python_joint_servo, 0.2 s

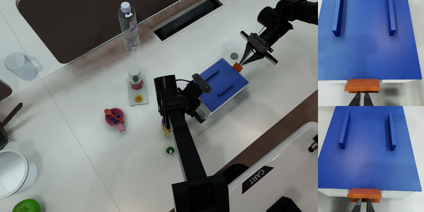R joints -9 124 98 -77 -54 -111, 392 -221 88, -5 82 -58, 100 7 2, 5. L joints -24 112 84 -33 38 54, 376 19 89, 4 -71 -70, -100 -6 0, 5. Camera 206 291 772, 30 -21 -93, -57 -82 0
right.servo_j([-0.155, 2.172, 1.712, -1.346, -0.937, -1.930])
right.gripper.move(0.005)
left.servo_j([-0.426, 1.960, 1.460, -0.581, 0.662, 0.947])
left.gripper.move(0.005)

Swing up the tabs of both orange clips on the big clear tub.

right.servo_j([-0.164, 2.173, 1.771, -1.420, -0.911, -1.935])
right.gripper.move(0.045)
left.servo_j([-0.408, 1.933, 1.466, -0.633, 0.661, 0.955])
left.gripper.move(0.004)
